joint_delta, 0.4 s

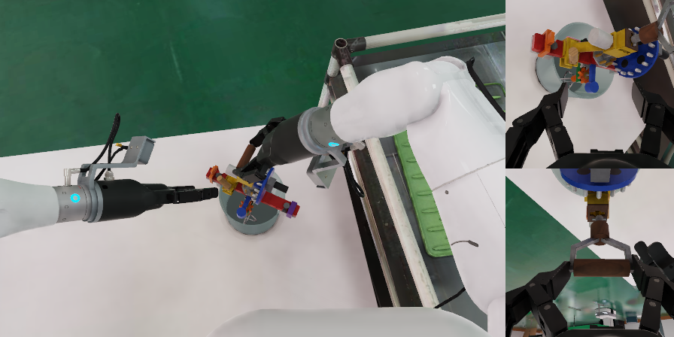R joints 112 -81 -71 32 95 75 44, 570 16 315, 20 47 -86, -91 41 1, 64. L joints -115 53 150 -55 155 -46 153, 524 104 247, 33 -68 -65, -28 -73 62, 69. Camera 235 -3 1037, 40 1 -92, 2 -100 0

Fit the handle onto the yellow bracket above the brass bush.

R499502499499500498501459 L500500500500500500500501
